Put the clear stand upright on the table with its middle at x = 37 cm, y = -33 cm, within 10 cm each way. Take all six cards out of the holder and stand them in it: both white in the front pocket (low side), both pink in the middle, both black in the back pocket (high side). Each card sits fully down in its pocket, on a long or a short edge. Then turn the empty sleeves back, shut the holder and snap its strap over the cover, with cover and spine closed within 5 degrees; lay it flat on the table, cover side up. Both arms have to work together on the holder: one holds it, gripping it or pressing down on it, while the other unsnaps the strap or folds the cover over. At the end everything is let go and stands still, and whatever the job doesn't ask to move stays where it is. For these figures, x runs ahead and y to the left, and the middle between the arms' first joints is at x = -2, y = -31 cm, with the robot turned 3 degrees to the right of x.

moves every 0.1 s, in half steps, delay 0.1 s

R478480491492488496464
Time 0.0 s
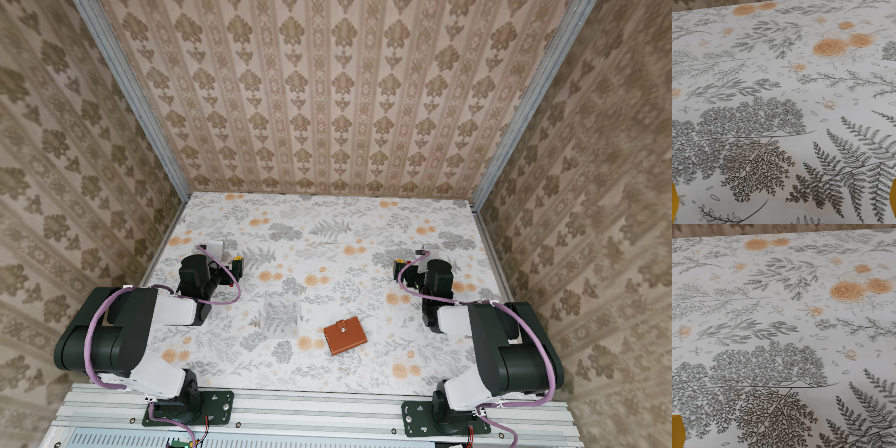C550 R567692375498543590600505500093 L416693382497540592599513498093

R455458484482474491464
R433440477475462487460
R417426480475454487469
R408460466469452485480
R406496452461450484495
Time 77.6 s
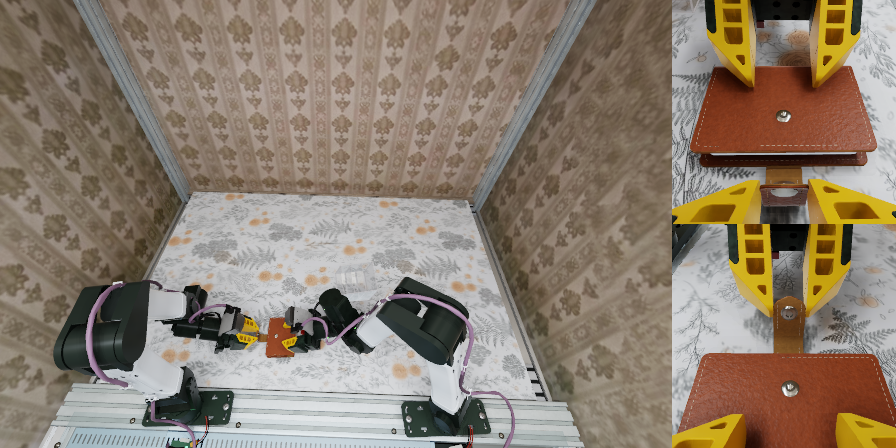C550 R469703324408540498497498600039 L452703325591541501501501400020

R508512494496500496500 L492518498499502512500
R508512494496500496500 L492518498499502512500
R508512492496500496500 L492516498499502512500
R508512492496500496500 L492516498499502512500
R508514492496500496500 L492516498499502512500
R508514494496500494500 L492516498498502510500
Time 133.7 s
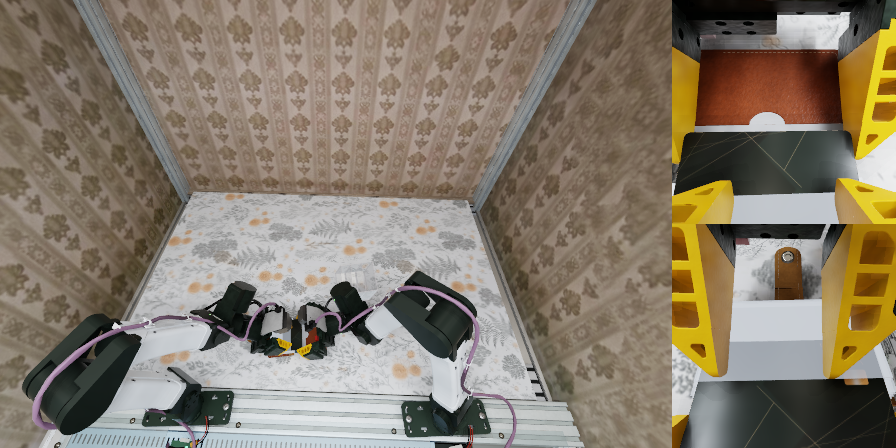C550 R477707326411544490490501599084 L474705324579561504507497400045

L511472522510498496500
L511472522512498495500
L511472524512498493500
R512498495 L497458524512498493500
R522496491 L483444523512498493500
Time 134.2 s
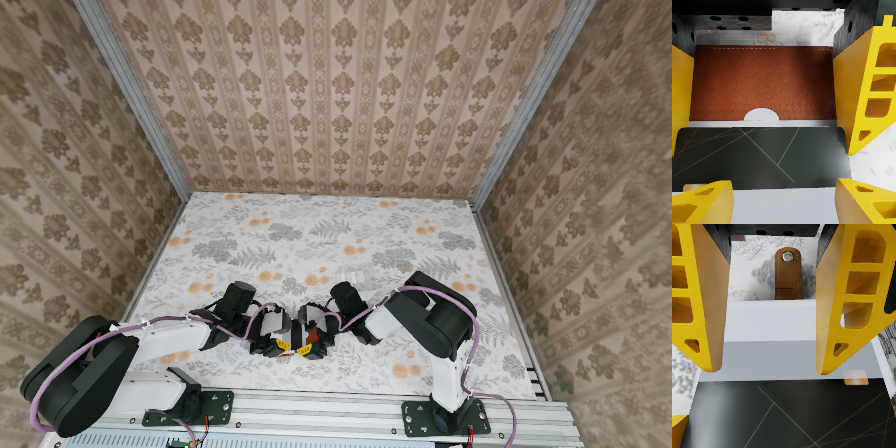C550 R477707326411544490490501599084 L473705323578562503507495400045

R536496490 L481440521504492496500
R549496486 L489438523500488494500
R563494487 L497436526494482492500
R565492485 L500434534490474490500
R565488485 L500434538486466491500
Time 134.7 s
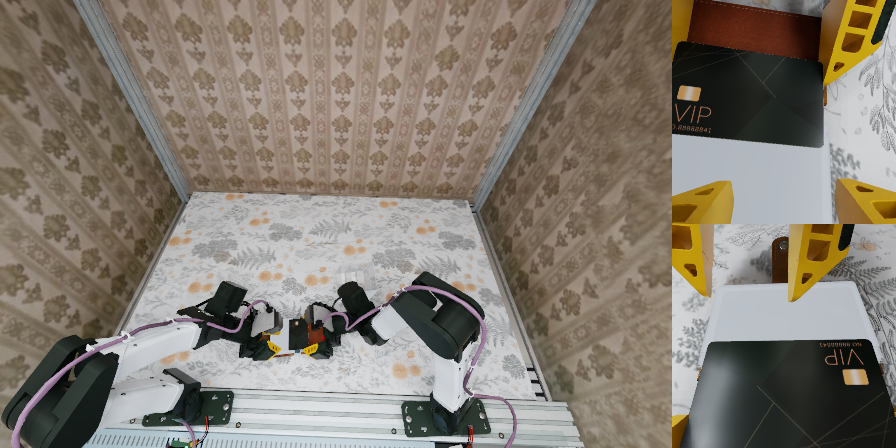C550 R484707327411545493492501600084 L466703320574568500517481403045

R563484481500494500500 L502436540484464493500
R555460483498494500500 L504440542482462493500
R545440484498492500500 L504444546484462495500
R539422486496492500500 L504448548484460495504
R536416490494492500500 L504448548486460497500
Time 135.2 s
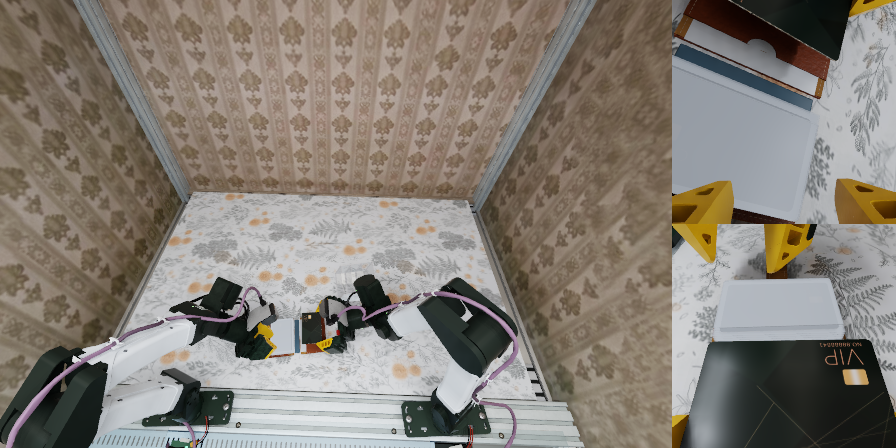C550 R492698328410544494493498600084 L463701318571571497538459417045

R528444491492492498500 L508448550498468494500
R534456494492494490500 L508450552498468494500
R542466498491494480500 L508450552496466496500
R557464515493496468500 L508450554492460498500
R565466527498496458500 L508452554492458498500
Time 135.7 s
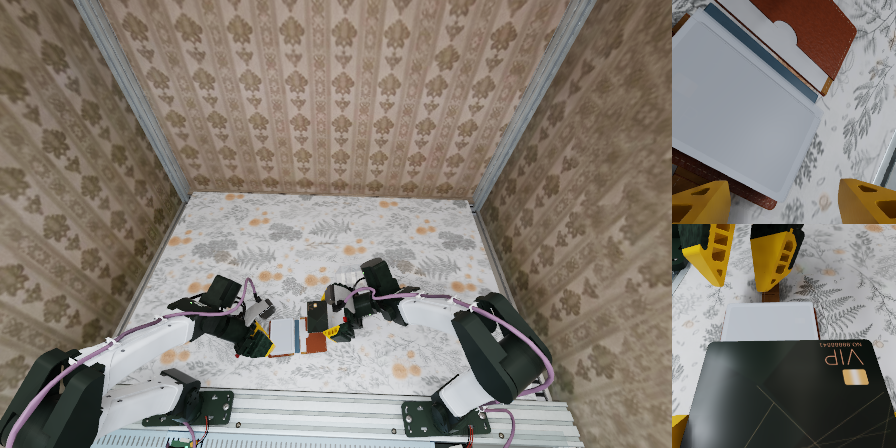C550 R496688332412548494492498600085 L461701318568573497553448433048

R577484527496496448500 L508456554492456500500
R585502520493496440500 L510456552492454500500
R589516516487498437500 L512456553494454500500
R591524514485498435500 L515456555494454500500
R595524514485498435500 L519456555494454500500
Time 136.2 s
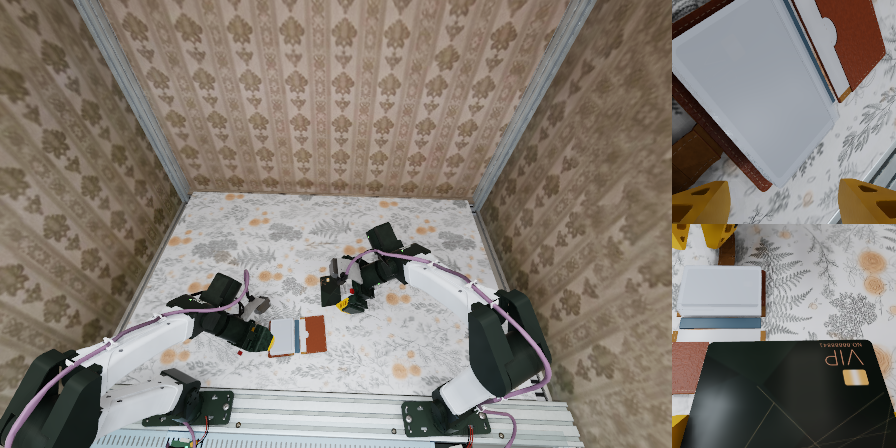C550 R505678346427569499492493599085 L459701318562578497572442461048

R599518518487498435500 L519458555494454500500
R603520519487500437500 L520462553494454500500
R607524519487500437500 L518468553492454502500
R586526500486498451500 L520468553500464500500
R584526500486498453500 L521470555504468498500
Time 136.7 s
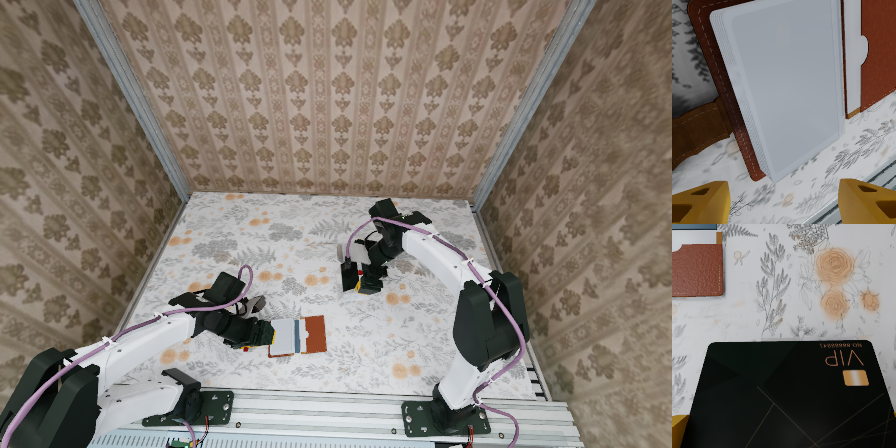C550 R520678358457590503493494600085 L459701318556583497583444495048

R582522502486498455500 L522470555506472496500
R580520508488500458500 L524470555508476496500
R576518505488500460500 L526474555514482493500
R568518497486498465500 L526476555520488493500
R558514493487498469500 L528480555524492491500
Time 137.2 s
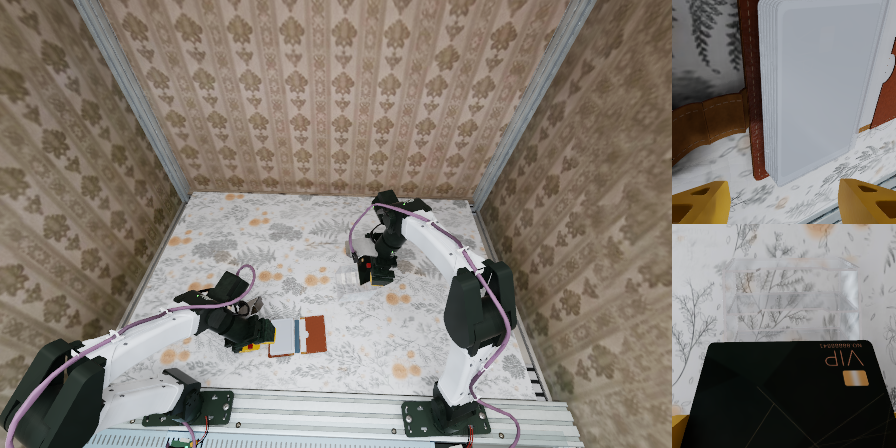C550 R529680364474597503493495600085 L458703317553585495585448510048

R552514490487498473500 L526482555526496491500
R543514484485500479500 L526480555528498489500
R535514484485498485500 L524478555528498489500
R529516485485498489500 L524476553528498489500
R525516483486498491500 L524476553526498489500
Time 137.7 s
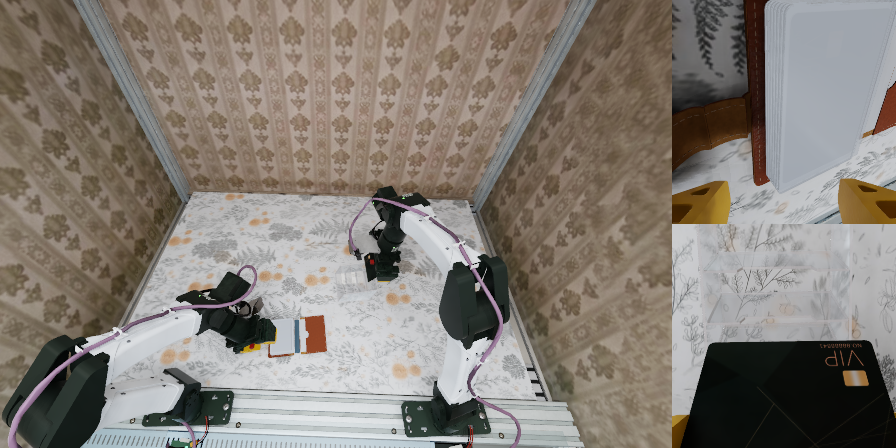C550 R533681367484599504492495600085 L459704318552585495585448511048

R521514483486500491500 L524476551526498489500
R519514483486500493500 L524476551526498489500
R517512483488500493500 L524474551528498489500
R517514481486500493500 L524474551528498489500
R517514483486500493500 L524474551528498489500
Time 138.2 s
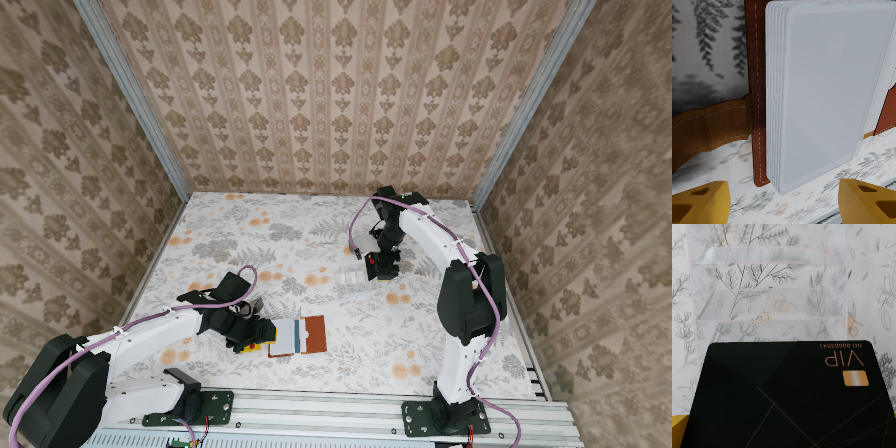C550 R533681368485599503492495600085 L459704318552585495585449511048

R517514485486500493500 L524474551528498489500
R517516483486500493500 L524474551528498489500
R517514481488500493500 L522474549526498489500
R517512479488500493500 L520476543522498491500
R519512479488500493500 L518478535520500491500
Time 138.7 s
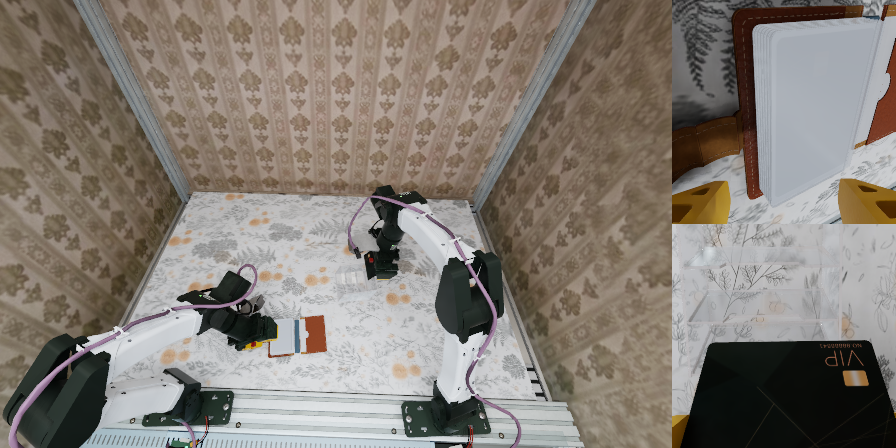C550 R533682369485599503492496600085 L460704320553585499584447510048

R517512479488500495500 L515478531518500493500
R517512479488500495500 L515478529516500493500
R517512479488500495500 L515478529516500493500
R517512479488500495500 L513478529516500491500
R517512479488500495500 L515478529516500491500
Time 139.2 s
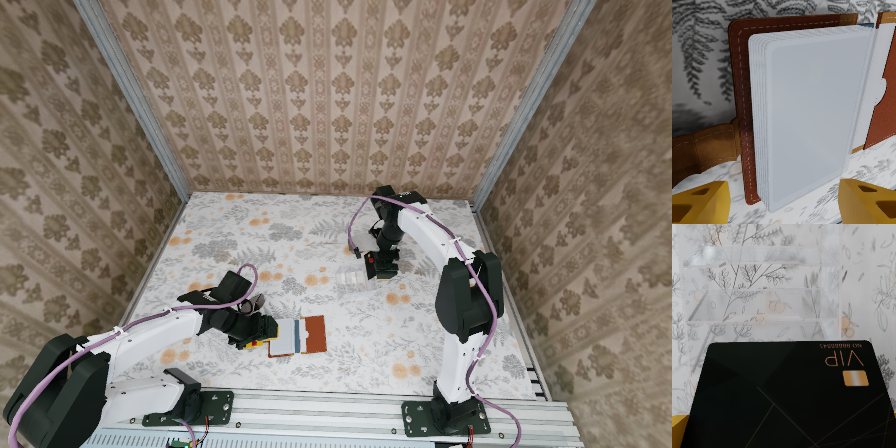C550 R533682369485599503492496600085 L460704320553585499584447509048

R515512479488500495500 L515478529516500491500
R513510481488498495500 L515478529516500491500
R507508486492498496500 L513478527514500491500
R506504490494498496500 L513478527514500491500
R506500494 L513480525514500493500
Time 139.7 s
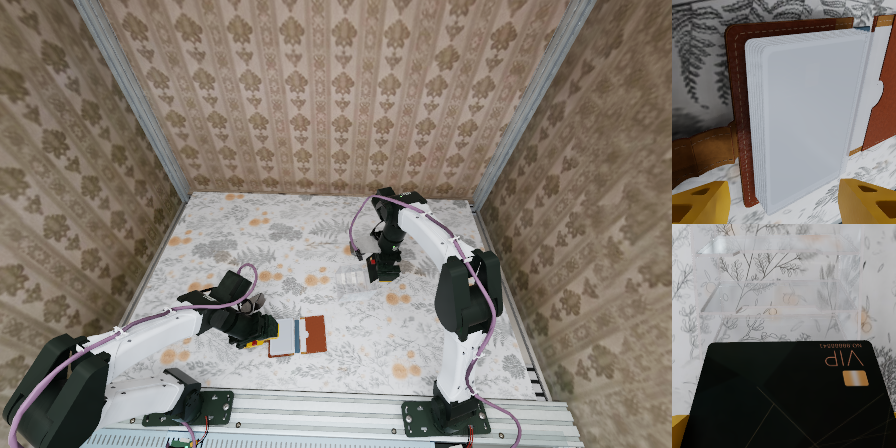C550 R535683367487599499492500600085 L460704321553584500584447509048

R504500494 L513480523512500493500
R504500496 L511480524512500493500
R504500496 L511480524512500493500
R504500496 L511480522512500493500
R504500496 L511480522512500493500
R504500496 L511480522512500493500
R504500496 L511482522512500493500
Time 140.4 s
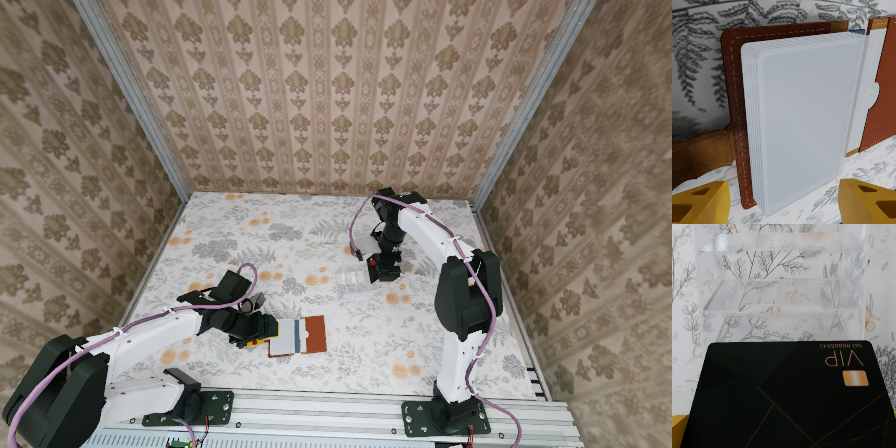C550 R535683367487599498492501600085 L460703321554584501584446509048

R504500496 L511482522510500494500
R502500496 L509484520510500496500
L509486518508500496500
L509486518508500496500
L509486518508500496500
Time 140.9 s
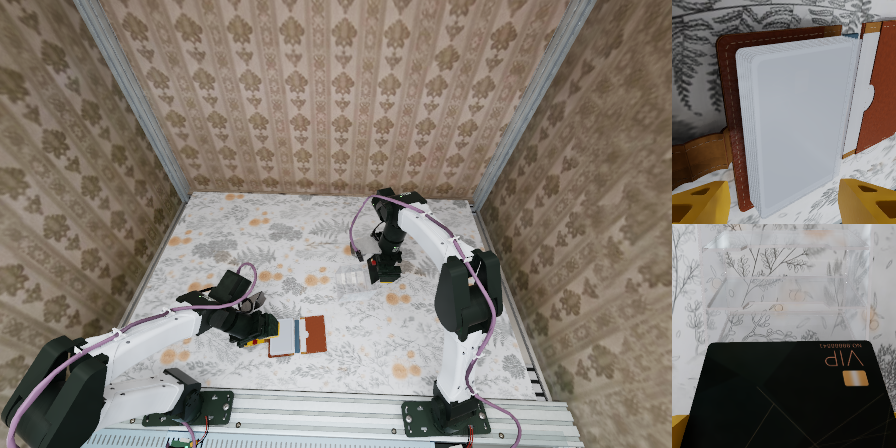C550 R535684366488599497492502600085 L460703322555584502583446508048

L509486518508500496500
L509486518508500496500
L507486516508500496500
L505490512
L502494506
L502496504
L502496502
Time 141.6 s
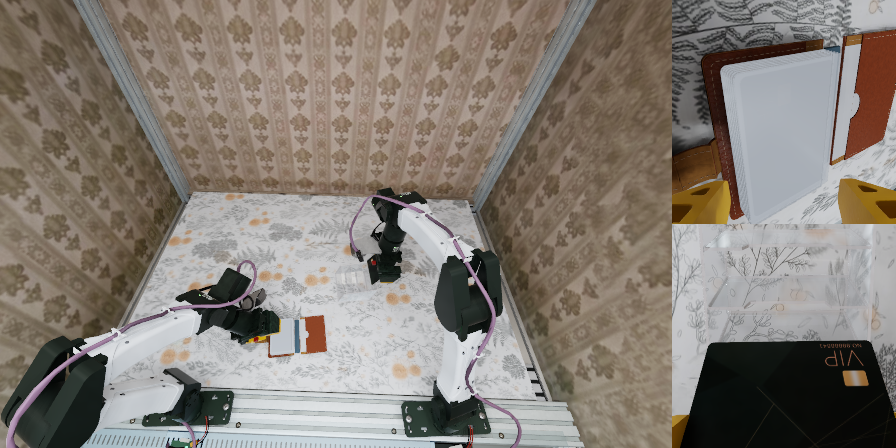C550 R535684366488599497492502600085 L461701324556583505583444506048

L500496502
L500496502
L500496502
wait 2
R498512500 L502506502
R496522500 L504514502
R494534500 L504520502
R492546500 L502530498
R490550498 L498532492494498502500
R490546502 L495534486492498504500
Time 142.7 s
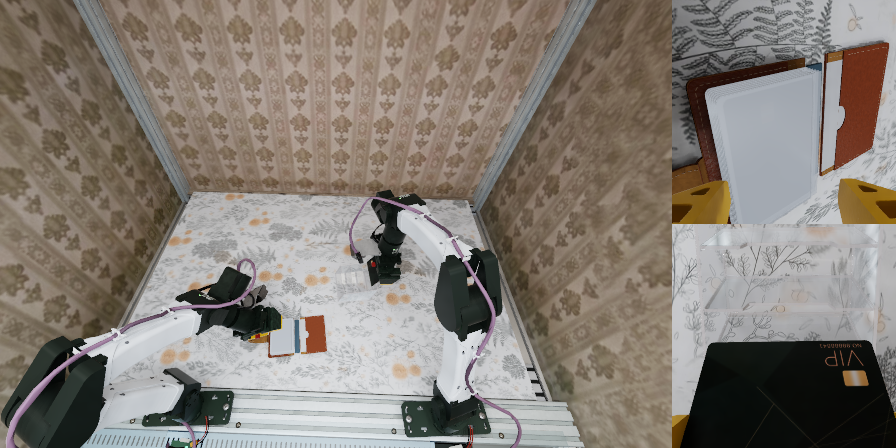C550 R535686366488599497492503600085 L463701326558581508581442504048

R490538504 L493530482490498504500
R490530504 L493528482490500506500
R490530500 L491530480490500506500
R488530499 L491530480490500506500
R488534497 L491530480490500506500
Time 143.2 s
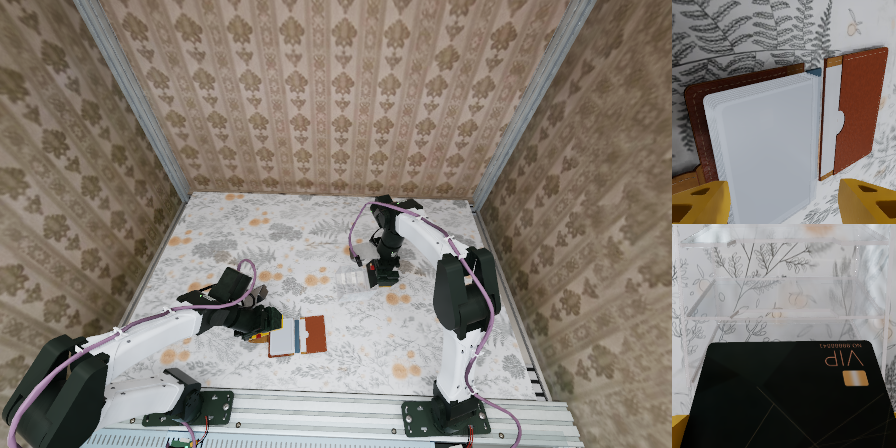C550 R535690367488599497492502600085 L463701327558581509581441504048

R488534497 L491530480490500506500
R488530497 L491528480490500506500
R488522497 L493524484492500506500
R488518497 L496514490494500504500
R488516497 L496510494
